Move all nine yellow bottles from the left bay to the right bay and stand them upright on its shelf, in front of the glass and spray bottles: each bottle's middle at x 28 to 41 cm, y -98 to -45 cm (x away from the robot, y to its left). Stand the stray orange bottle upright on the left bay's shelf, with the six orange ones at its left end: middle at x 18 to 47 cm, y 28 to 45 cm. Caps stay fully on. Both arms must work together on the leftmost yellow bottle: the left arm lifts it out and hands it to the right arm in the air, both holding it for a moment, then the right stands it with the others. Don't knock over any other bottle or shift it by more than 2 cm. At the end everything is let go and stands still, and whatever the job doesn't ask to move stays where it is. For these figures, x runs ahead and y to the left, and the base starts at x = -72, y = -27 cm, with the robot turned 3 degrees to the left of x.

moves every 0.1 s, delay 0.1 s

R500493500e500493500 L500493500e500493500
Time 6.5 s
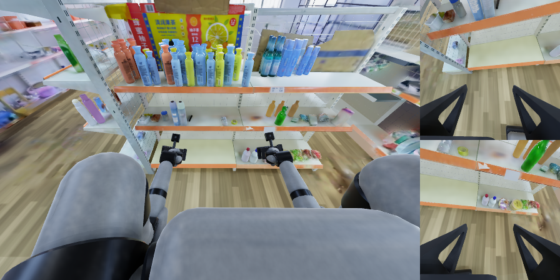C546 R586660380512566574598480502089e576605263 L448664379489569571598519496089e457605264

R501488498e500486500 L499485501e499486500
R501482498e500481499 L499479501e499480500
R501480499e500478500 L499478500e499478500
R500479500e500478500 L499478500e500478500
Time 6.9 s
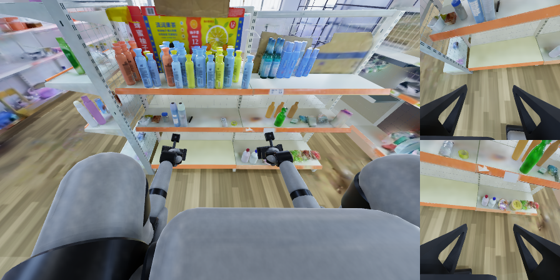C546 R587658380512566574598480501089e576604263 L449661380489569571598519496089e457604265

R500479499e500478500 L500478500e500478500
R501479499e500478500 L500478500e500478500
R501480499e500478500 L499478500e499478500
R501480499e500478500 L499478500e499478500
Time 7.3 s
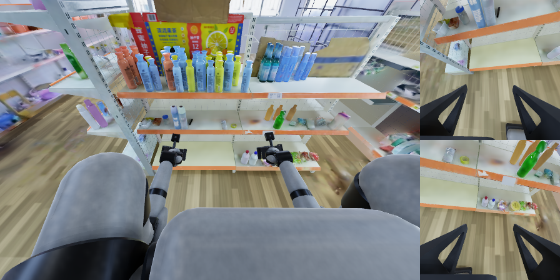C547 R583663378513566574598480501089e571609261 L445666378490569571598519496089e452609263

R500479499e500478499 L499478500e500478500
R500479499e500478499 L500478500e500478500
R500479499e500478500 L499478500e500477500
R501479499e500478499 L499478500e499477500
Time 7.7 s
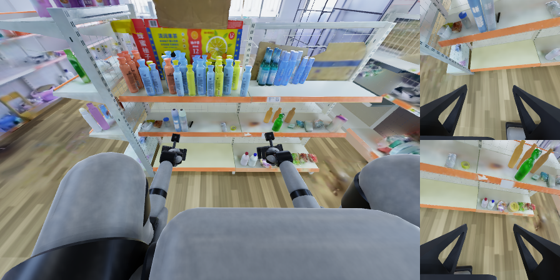C546 R586658384512566574598480502089e576604267 L448662383489569571598519497089e457605267

R501479499e500478500 L499478500e499477500
R500479499e500478500 L500478500e500478500
R500482499e500481500 L500481500e500481500
R501489499e500488500 L499488500e500488500
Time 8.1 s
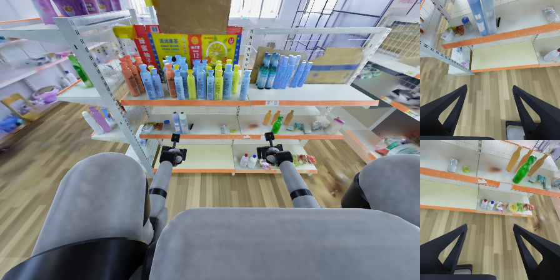C547 R589656382512566574598480502089e578603264 L451660381489569571598519496089e459603266

R501496499e499494500 L499494501e500493500
R501501498e499495500 Le501495501
R501501498e499495501 Le501495500
R501501498e499495501 Le501496500
R502501498
hold
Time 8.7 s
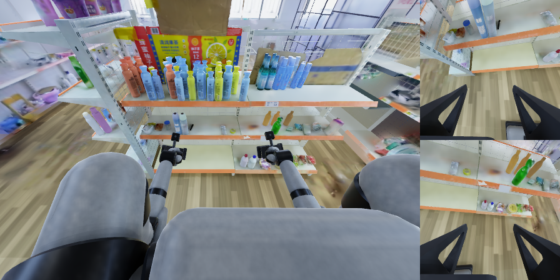C547 R589656382512566574598480502089e578603264 L451659381489569572598519496089e459603266

hold
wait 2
R501494501500500501467 L499493501500500499467
R501489503500500503467 L498488502500500497467
R501474507500499504479 L495472506500501496479
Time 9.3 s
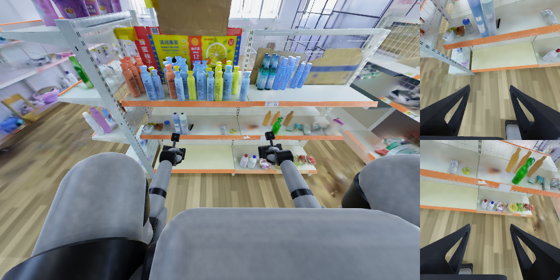C547 R589655381512567574598481502067e579603265 L451659381489570571598518496067e458603266

R503463509500499504500 L492461509500501496500
R505443513501497503500 L489442513501503497500
R505433514501495503500 L489431514501505497500
R506426511500491503500 L486424511500508497500
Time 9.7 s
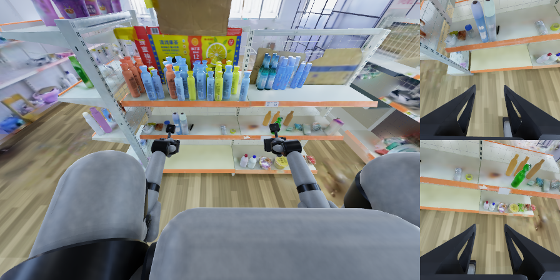C547 R590641384507568573599486504054e583600266 L448643383495571570599513494054e453600267

R505424509500489503500 L486422508500510497500
R505422503499486503500 L486421503500513498500
R504422498499484503500 L487422499500515498500
R505423492500483502500 L487422493500516498500
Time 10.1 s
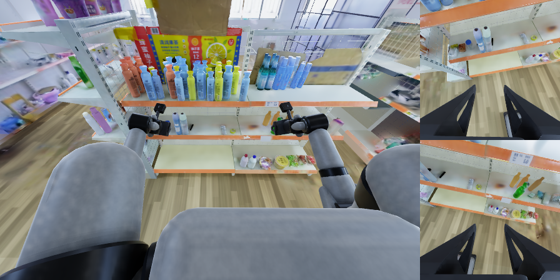C547 R592612385491570571598492520054e595590271 L443614385509572569597508479054e440590271

R504425487501483502500 L488423489500516498500
R501428481501482503500 L491424484501515498500
R501429478502483503500 L492425480502514497500
R501430474502483503500 L494427475502513497500
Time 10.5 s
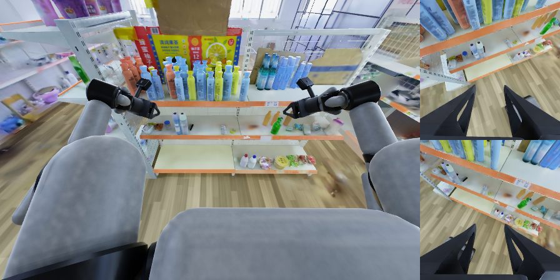C547 R593583379471568567590496542054e610575270 L439585380527571565591503459054e425573271

R498432470502483504500 L496430472501512497500
R498437469503485504500 L499434470501509497500
R497441468504486504500 L501436469501506498500
R496453473503488503500e512476485 L503449473501504499500
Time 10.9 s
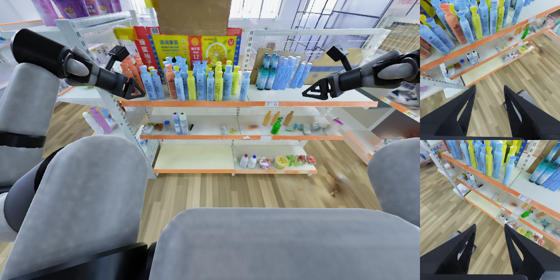C547 R593555368454563563580499560054e619562265 L437557369539568562585500447054e416559267

R496465477502490503500e510480487 L504458477502503499500
R497478484501492502500 L504472484e494481492
R500485490501495501500 L503481488e495483492
R498491493500497501500 L499490494
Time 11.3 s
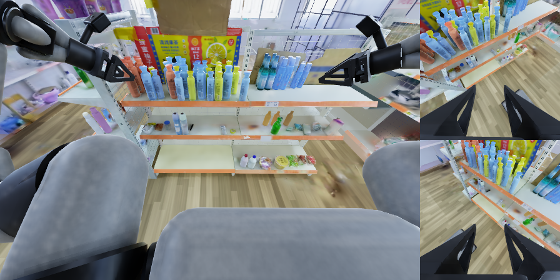C547 R592542359445559559572499569054e623555261 L439541360543566562582500443054e413551264

R498492494501497501500 L497492496
R499495497 L500496498
R499499499 L500497499
hold
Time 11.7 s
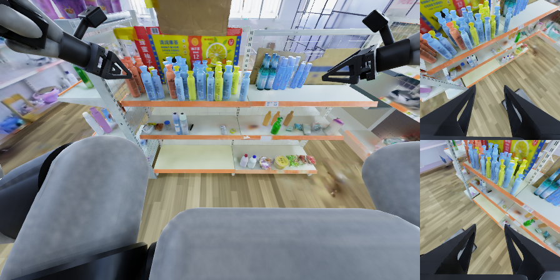C547 R592539358443558558571498571054e623555261 L438539359542566563583501444054e412549263

hold
hold
hold
hold
hold
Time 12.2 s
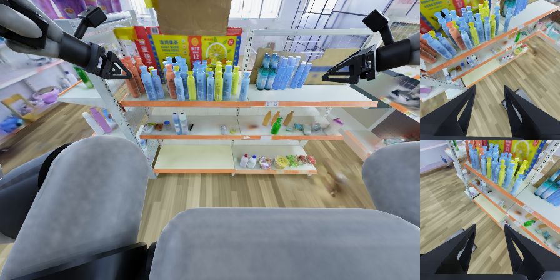C547 R592539358443558558570498571054e623555261 L438539359542566563583501444054e412549263

B504502500
B509503500
B514505500
B517506500
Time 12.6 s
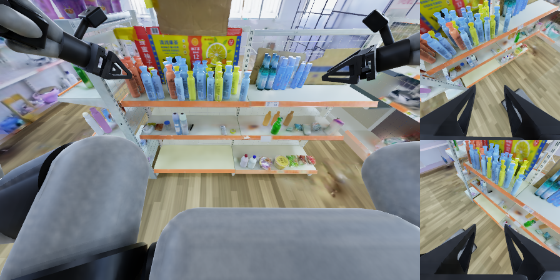C547 R592539358442558558570499571054e623555261 L438539359542566562583501444054e412549264

B518507500
B518507500
B518507500
B518507500
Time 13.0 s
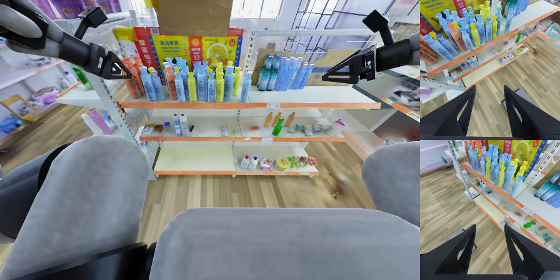C546 R588541358442558558570498571054e620556261 L435541359542566562583500444054e409551264

B518507500
B518507500
B518507500
B518507500
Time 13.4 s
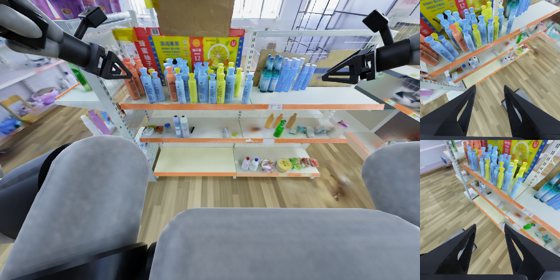C546 R587545362442558558570498572054e618560265 L434544363542566563583500444054e408554267

B518507500
B519507500
B519507500
B519507500
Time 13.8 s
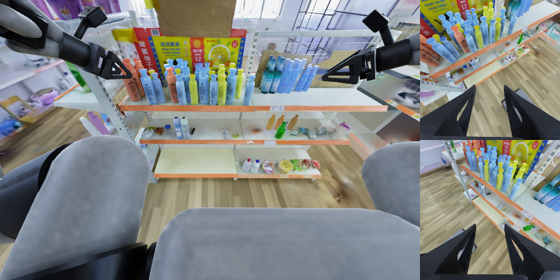C546 R593544362442558558570498571054e624560264 L439544363542566562583500444054e413554267

B518507500
B518507500
B518507500
B518507500
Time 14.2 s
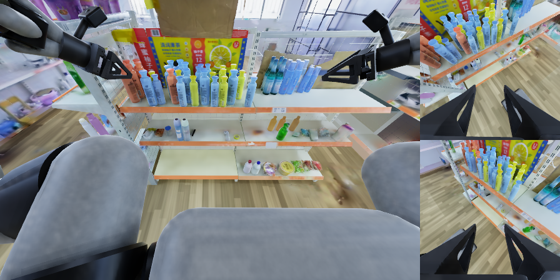C546 R587539359442558557569498572054e619554262 L434539359541566563583500445054e408549263

B518507500
B518507500
B518507500
B518507500
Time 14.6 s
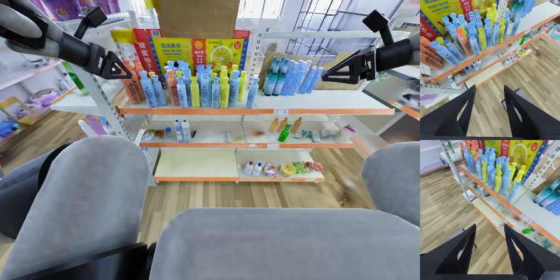C546 R586543357443558558571498571054e617558260 L433542359543566562582500443054e406553264

B518507500
B518507500
B518507500
B519507500
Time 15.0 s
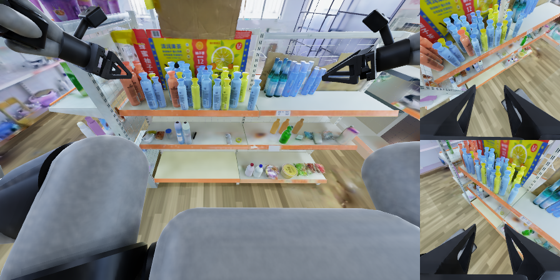C546 R587538358443558558571498571054e617553260 L434537360543566562582500443054e406548265

B519507500
B519507500
B518508500
B518507500
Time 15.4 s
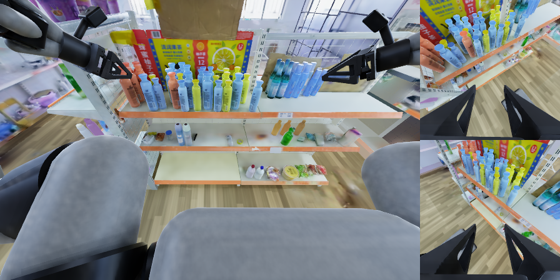C546 R586541356443558558570499571054e617556259 L432540358542566562583500444054e406550262

B518507500
B518507500
B518507500
B518507500
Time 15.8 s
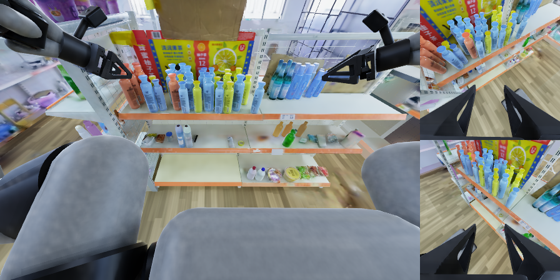C546 R587542358443558558570498571054e617557261 L433541360542566562582500443054e407551265

B518507500
B518507500
B518507500
B518507500
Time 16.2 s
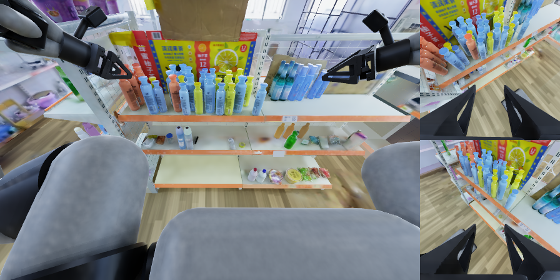C546 R590540360442558558570499571054e622556262 L437540360542566562583500444054e411550265

B518507500
B518507500
B518507500
B519507500
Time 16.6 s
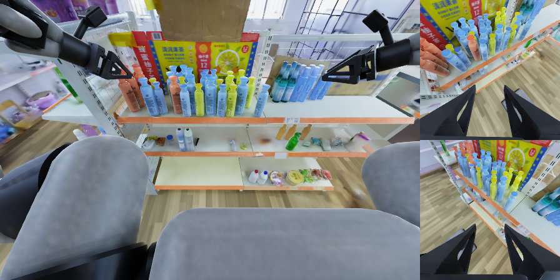C546 R589539359442558558570499571054e621554261 L436538360542566562583500444054e410548264

B519507500
B519507500
B518508500
B518508501
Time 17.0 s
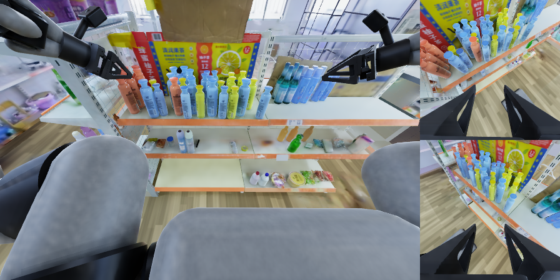C546 R589542359442558558570499572054e621557262 L436541360542566563583500444054e410551264

B518507500
B518507500
B518507500
B518507500
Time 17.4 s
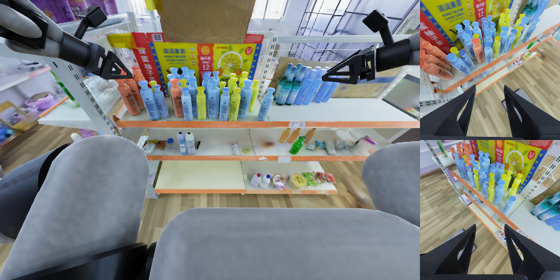C546 R588539359442558558570499572054e619554262 L434538360542566563583500444054e408548264

B518507500
B518507500
B518507500
B518507500
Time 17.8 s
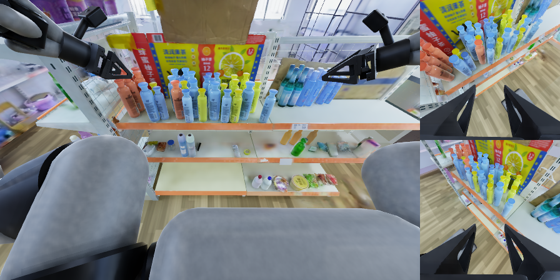C546 R592541357442558557570499572054e624556260 L439540357542566563583500444054e413550261

B518507500
B518507500
B519507500
B519507500
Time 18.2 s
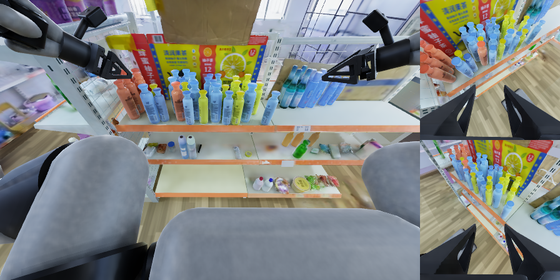C547 R588541358443558558570499571054e619556261 L435541359542566562583500444054e409551264

B519507500
B518507500
B518507500
B518507500
